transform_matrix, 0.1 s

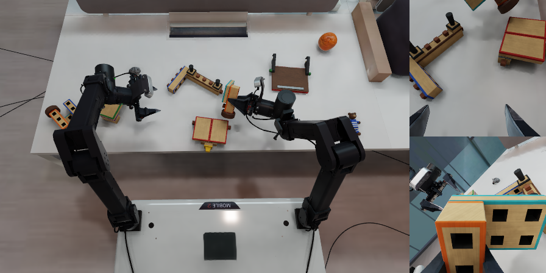R 405 -53 128, 34 94 -6, 69 -29 -66, 31. L 405 224 129, 22 -77 -60, -98 -18 -11, 82. Camera -42 57 907, 36 -1 -93, -1 -100 1
right matrix: 0.636 0.693 0.340 0.405 -0.181 -0.294 0.938 -0.053 0.750 -0.658 -0.062 0.128; gripper: 0.031
left matrix: 0.024 -0.976 0.215 0.405 -0.609 -0.185 -0.772 0.224 0.793 -0.113 -0.599 0.129; gripper: 0.082

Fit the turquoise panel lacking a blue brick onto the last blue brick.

right matrix: 0.756 0.580 0.304 0.394 -0.208 -0.227 0.951 -0.021 0.621 -0.782 -0.050 0.143; gripper: 0.000
left matrix: -0.122 -0.988 0.098 0.404 -0.557 -0.014 -0.830 0.189 0.822 -0.156 -0.548 0.134; gripper: 0.083
